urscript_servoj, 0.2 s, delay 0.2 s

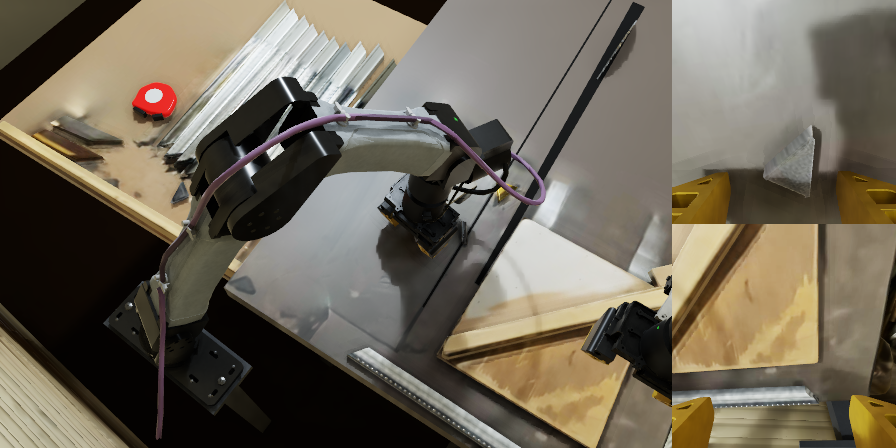R joints 25 99 87 -78 0 25, 282 -177 148, -1 -1 -100, 1 -100 1, 65. L joints -27 122 86 -57 0 -18, 340 137 13, -5 2 -100, -16 -99 -1, 50. Camera -15 14 817, 33 25 -91, 59 -80 -1
servoj([0.4395, 1.7355, 1.5161, -1.3633, -0.0003, 0.4288]) # right
rq_move(77) # right
servoj([-0.4678, 2.1264, 1.5011, -0.9917, 0.0036, -0.3117]) # left
rq_move(118) # left

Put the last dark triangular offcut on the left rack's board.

rq_move(76) # right
servoj([-0.4683, 2.1533, 1.5333, -0.9974, 0.0025, -0.3127]) # left
rq_move(127) # left
